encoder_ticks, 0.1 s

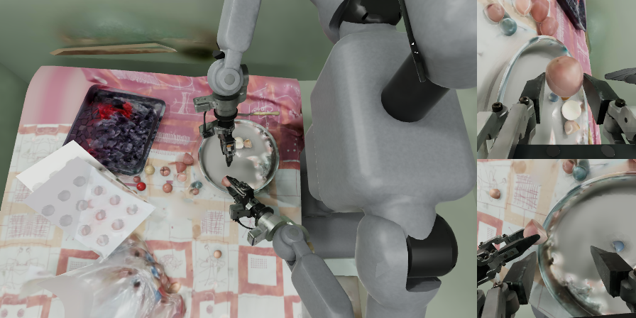R joints -148 -33 79 121 131 -19 21, 298 -66 155, 2 50 -87, 28 -83 -47, 61. L joints 63 -35 36 -114 -87 -17 -4, 293 7 112, 61 -68 -41, -10 -58 81, 39. Camera 261 208 1064, 0 -29 -96, -100 1 0
369,1672,2944,3426,3542,1827,2282,61,2762,1648,2452,746,1060,1860,1997,39

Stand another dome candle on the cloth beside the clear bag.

376,1661,2931,3395,3439,1765,2210,63,2729,1673,2438,704,1018,1930,1918,0
